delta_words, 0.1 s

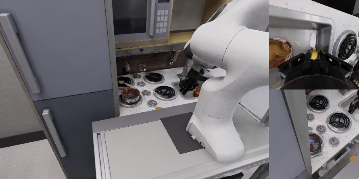R 288 546 766, -39 92 -5, -88 -39 -27, 22. Camera 588, 0 57 82, 100 0 0

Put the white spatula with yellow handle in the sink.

R left 2 down 5 tipleft 1 open 1
